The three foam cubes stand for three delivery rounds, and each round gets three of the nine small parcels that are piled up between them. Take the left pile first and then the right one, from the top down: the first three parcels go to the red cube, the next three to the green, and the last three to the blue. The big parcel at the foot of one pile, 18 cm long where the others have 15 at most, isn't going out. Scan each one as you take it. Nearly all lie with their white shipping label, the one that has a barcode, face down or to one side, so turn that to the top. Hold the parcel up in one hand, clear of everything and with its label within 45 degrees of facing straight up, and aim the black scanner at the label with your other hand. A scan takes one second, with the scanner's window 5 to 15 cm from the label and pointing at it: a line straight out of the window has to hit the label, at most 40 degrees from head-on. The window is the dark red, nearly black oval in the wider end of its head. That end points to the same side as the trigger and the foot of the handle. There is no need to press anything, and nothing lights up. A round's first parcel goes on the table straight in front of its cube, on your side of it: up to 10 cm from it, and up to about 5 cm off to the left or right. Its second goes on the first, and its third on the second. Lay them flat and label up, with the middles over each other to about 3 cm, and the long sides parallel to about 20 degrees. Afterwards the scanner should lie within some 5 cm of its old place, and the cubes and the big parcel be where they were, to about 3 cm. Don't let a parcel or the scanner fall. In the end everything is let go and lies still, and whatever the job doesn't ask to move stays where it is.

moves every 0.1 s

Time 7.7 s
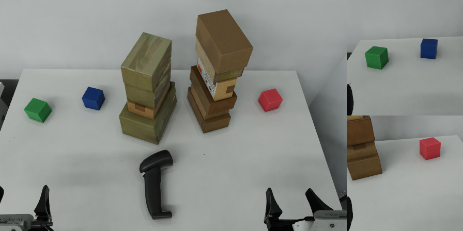C556 R569656307496524597600508502094 L423651306497515599600501503094

R502493501496502500500 L507490503497504500500
R504486502491504501500 L513481506493507501500
R504471508485503500500 L523464513490512502500
R503458514482503499500 L530447518490515502500
R503460520484499496500 L532447522491515502500
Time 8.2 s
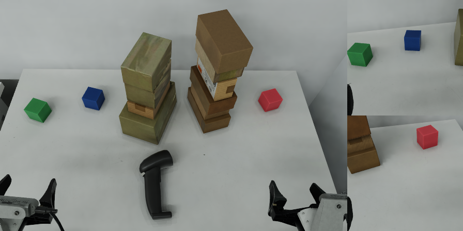C556 R570648309498541591600509498094 L429644310508530595599504490094

R502467523487497494500 L531453524492513502500
R503481516492495496500 L521468516496508500500
R504482516493493496500 L521469516496508500500
R502486511495494498500 L515476511498505500500
R500482519497488498500 L519471517497507502500
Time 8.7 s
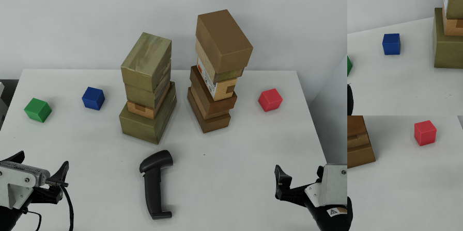C556 R572642314498553585600504500094 L437636316517540590598505479094

R500481526498484498500 L522469522497507503500
R501481530498481498500 L526465527496509504500
R501481529501481500500 L528465529496508504500
R501483526503482501500 L529467530496507503500
R500483524505482502500 L531469530496506502500
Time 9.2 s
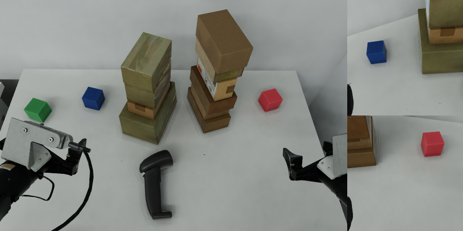C556 R577638326486557581598497520094 L447628329524552582594508468094

R494484516505486503500 L529470530497505501500
R489485508505490504500 L530471530497504501500
R486487503504492506500 L529469528498504500500
R485488501503493506500 L530469527499503499500
R484486500504494506500 L530468526500502498500
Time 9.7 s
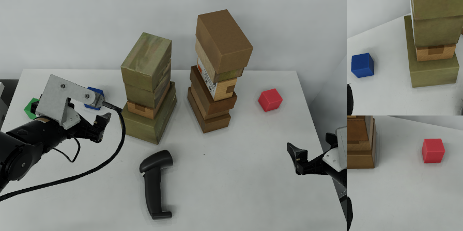C556 R579638329481556581597495525094 L459624343526560575592508462094

R484487500503494506500 L530467525500501497500
R486489500503495506500 L529466524501500496500
R489493500502496504500 L528465522502499495500
R493497499501497502500 L525465518503498495500
R496499499 L519466512503498495500
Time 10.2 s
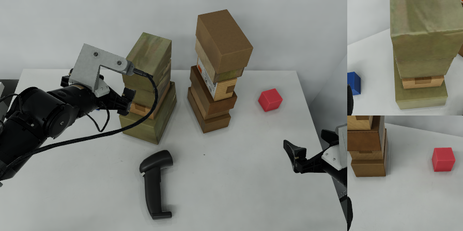C556 R576635329476553581596499529094 L470621354526564573592505462094

R498500499 L514467508504499495500
L511467504504499495500
L510467502505499495500
L508468500505499495500
L506467499505499495500
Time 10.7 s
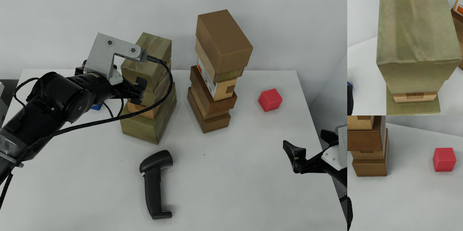C556 R576635329475553581595499530094 L477621360527565571593502463094

L505467498505499495500
L504466497505499496500
L504466496506500496500
L503465496506500496500
L501466494506500496500
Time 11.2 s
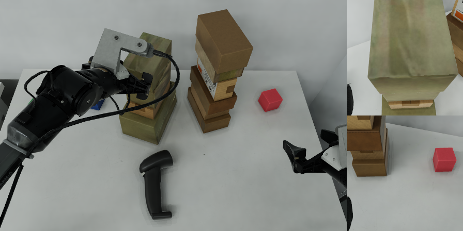C556 R576635329475553581596499530094 L479620362527565571593501464094

L499466492506500496500
L498466491506500496500
L497466491506500496500
L497466491506500496500
L497466490506500496500
L498470491506500496500
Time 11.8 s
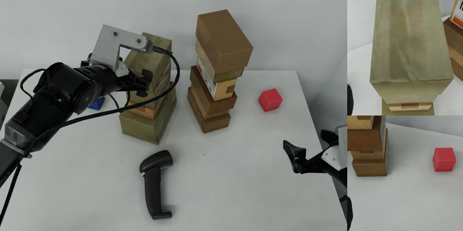C556 R576635329475553581596499530094 L479616362528563572593501464094

L498477493505500497500
L499488497503500499500
L499496499
hold
hold
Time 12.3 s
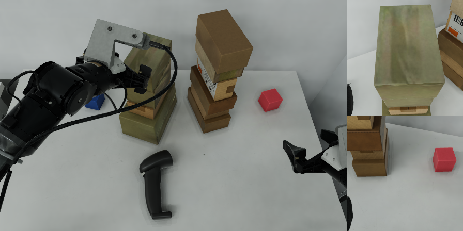C556 R576635329475553581596499530094 L479612361529560574593500464094

hold
R495500502498502504500 L504505510500500499500
R489501503495503507500 L509508520500500498500
R481499505493505513500 L512515531
R478497507492506516500 L515522537501500498500
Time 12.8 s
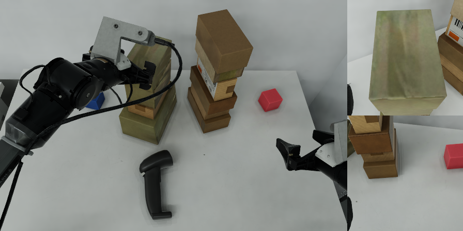C556 R570635330471555579595511528094 L482614366529560574593500464094

R475494508492508518500 L513522535
R474492508493509519500 L511518531
R473490507493509519500 L508512525
R473489507494509519500 L506508521502500498500
R472487508494509518500 L504505517502500498500
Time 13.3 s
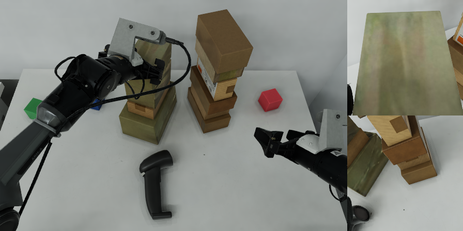C556 R556632331461554574589542517094 L486623376529561574593500464094

R473486509495510518500 L503503515502500498500
R474484510496510518500 L502499510502500498500
R475482512497511519500 L500497506
R474480514498511519500 L499495504502500498460
R474478516499511519500 L499495504502500498460
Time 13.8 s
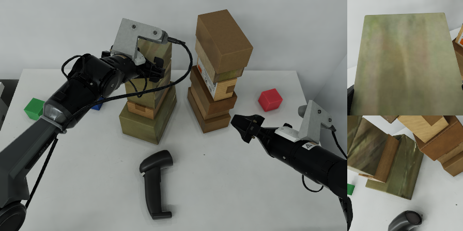C556 R543628333453551572576565503094 L487625378529560574593500464079

R473476518501511519500 L499495503502500498460
R473474519502511519500 L499495503502500498460
R472472521504510519500 L499487502501500498460
R471470522506510519500 L499479500500500499460
R482473518508508512500 L499481498
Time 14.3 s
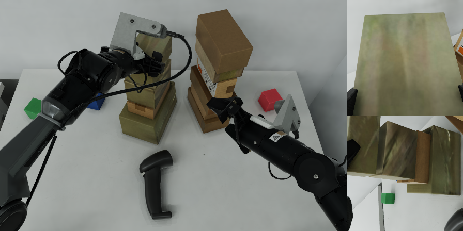C556 R526624338446543573550586487094 L487620379530558575593499464074

R481472517509508513500 L497475494499499497490
R477470518510508515500 L496469490498497493490
R483470515511507512500 L497474492498497493490
R483470513511507514500 L497475489498495488490
R480469512511507516500 L496475486498493483490
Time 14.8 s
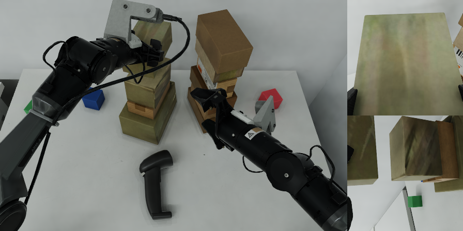C556 R516622341444534575531593481094 L486612377532557576594490468074

R476469510511507520500 L495474482496491478490
R476469508511507523500 L494476480495491476490
R478469505511506524500 L495483480494491477490
R479471501512505523500 L495488481493491477490
R482472497513503524500 L495496481491490478490
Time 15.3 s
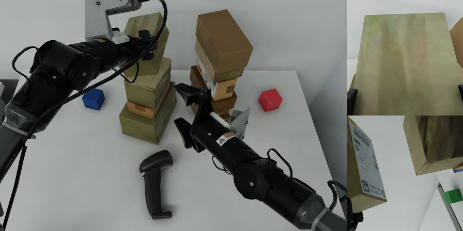C556 R505623344443521580499596474094 L484604370538552576590461482074

R484471494514503525500 L495501480489490478490
R484469490514501525500 L495505481489490478490
R485467486515499526500 L496507482489491478490
R485465482515497526500 L496508485490491479490
R486464479515495524500 L497507488492491480490
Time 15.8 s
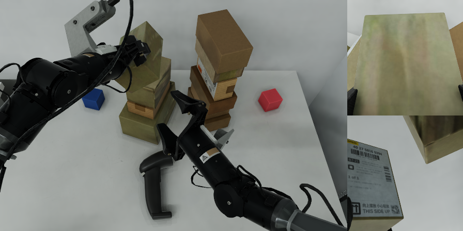C556 R500625342445507583469591471094 L482606362541552575578438500074

R488462480516495519500 L498506492494493484490
R490462481516495517500 L499506493495494485490
R492462483516495515500 L499507493496494485490
R493462483516495515500 L499508494496494485490
R494462484516495511500 L499508495496495487490
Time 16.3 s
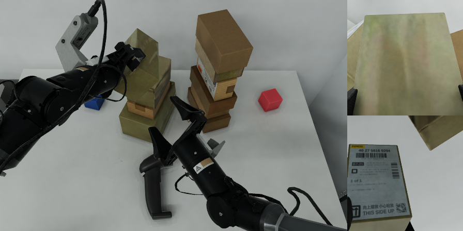C556 R497626340446497584450581471094 L481609358544548576562423513074

R495462485517495507500 L501508495496496489490
R495462485517495505500 L501508495496496490490
R495462485517495504500 L501507496497497492490
R495462485517495503500 L501506498498498495490
R495462486517495503500 L502504500499499497490
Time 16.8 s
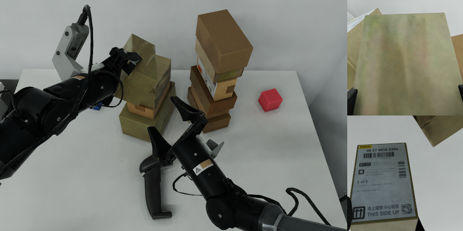C556 R497625339445493583448581472094 L480610356545546577553417518074

R496465487515495503500 L502503501
R497471489512496503500 L502503501
R498479492509498502500 L502504501
R499488495505499501500 L502504501
R499494498 L502503500
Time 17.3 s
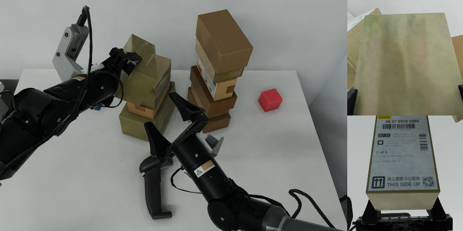C556 R496617336442483580447582479094 L480611357545545577552417519074

R500498500 L502502500
L502502500
L502501500
L501501500
hold
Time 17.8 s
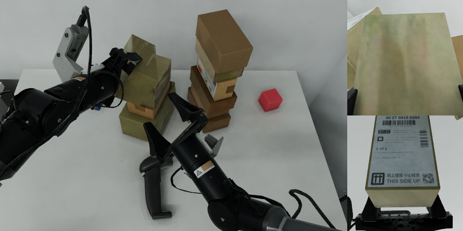C556 R496617336442483580447582480094 L480611357545545577551416519074

hold
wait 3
R497495510
R494489519500501499500
R488488526
R482494528
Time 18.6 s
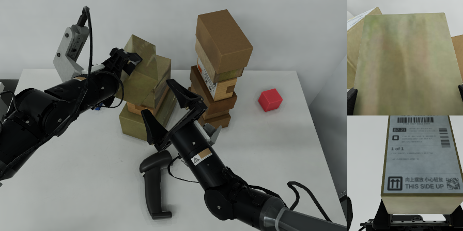C556 R494611341443480580446582482094 L480611357545545577552417519074

R482500526499500498500
R483501523
R487500519 L502501498
R489498518 L506501495497501498490
R491498517499500501500 L510502492496502497490
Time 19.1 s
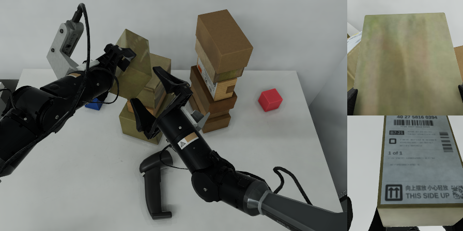C556 R488611347442482579448583480094 L477610359542544580555418516074

R493497517 L513503490495502497490
R496498513 L515504488495503496490
R498498511 L517505486494503495490
R499498509500501502460 L518506485493503494490
R500498509500501502460 L519506485493503494490
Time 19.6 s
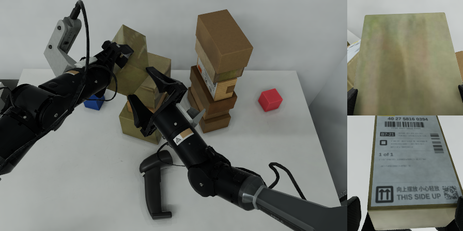C556 R486612349440484579449584479072 L475609361540542581556419514074

R502496509501502503460 L518507484492504495490
R503494508501502503460 L518508484492504494490
R501496507501502503460 L520506483491503492490
R499498506500501502464 L522505482491503491490
R496502504499500501478 L524504482492504491490
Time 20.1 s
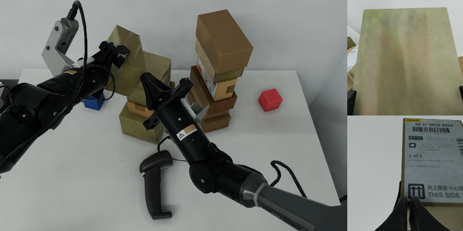C556 R488608351444479580446582483006 L473611362538544581555419518074

R493507502497499499495 L524502482495506494490
R493507502 L523503482496507498490
R493507502 L523503482497507498490
R493507502 L523503482497507498490
R492507502 L523503482497507498520
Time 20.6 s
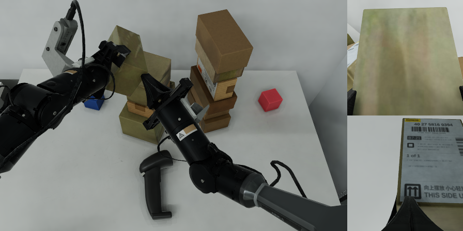C556 R488608351444479580446582483000 L474610362539544581553417520074

R492507502 L523503482497507498520
R492508502498499499500 L522502482497507498516
R495507500 L505500493
R498503499 L495498499
L494500501
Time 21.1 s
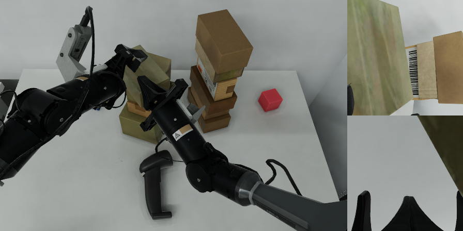C556 R486611352443482580447583481000 L482611356547545576551416518093

L495501502
L490499494499499502500
L486497484498499502500
L481491475
L479486470499499502500
